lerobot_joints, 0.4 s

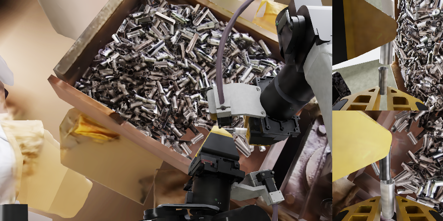R joints 13 116 104 -87 -13 -95, 334 -113 133, -20 19 -96, 94 31 -14, 14. L joints -65 104 49 23 -68 71, 306 -58 146, 98 11 -18, -20 17 -97, 5. Camera 108 -28 702, 36 10 -93, 27 -96 0
{"right_j1.pos": 13.0, "right_j2.pos": 116.3, "right_j3.pos": 103.8, "right_j4.pos": -87.1, "right_j5.pos": -13.0, "right_j6.pos": -95.3, "right_grip.pos": 15, "left_j1.pos": -65.1, "left_j2.pos": 104.0, "left_j3.pos": 49.3, "left_j4.pos": 23.3, "left_j5.pos": -68.3, "left_j6.pos": 71.3, "left_grip.pos": 5}

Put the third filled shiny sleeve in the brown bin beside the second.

{"right_j1.pos": 13.3, "right_j2.pos": 116.2, "right_j3.pos": 103.7, "right_j4.pos": -87.0, "right_j5.pos": -13.0, "right_j6.pos": -97.3, "right_grip.pos": 0, "left_j1.pos": -65.2, "left_j2.pos": 104.4, "left_j3.pos": 49.4, "left_j4.pos": 23.3, "left_j5.pos": -68.5, "left_j6.pos": 73.9, "left_grip.pos": 0}
